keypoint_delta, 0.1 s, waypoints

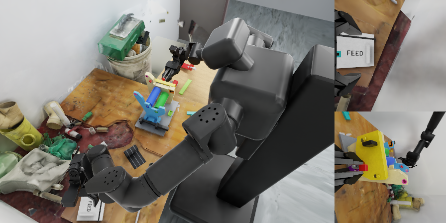R -16 906 874, -50 23 -83, -84 10 53, 16. L -354 944 182, -6 86 -50, -100 -7 -1, 85. Camera 1028, 0 82 58, 100 0 0

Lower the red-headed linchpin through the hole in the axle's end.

R492495495498505505523500486 L501500500504500500495499500
